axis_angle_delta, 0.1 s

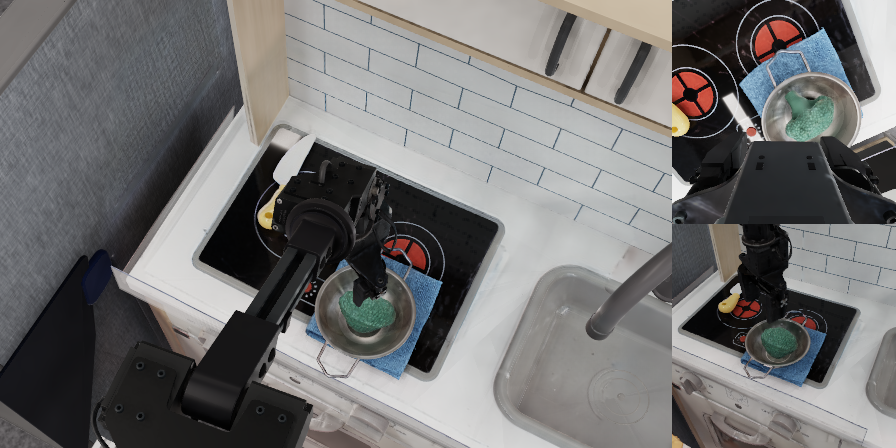R 273 42 94, -2 -1 -100, -43 -90 1, 56. Camera -10 -103 852, 38 21 -90, 48 -88 0

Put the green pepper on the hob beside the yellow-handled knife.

position: -0.7 -1.8 -0.1; rotation: 0.05 -0.09 -0.99 5.2
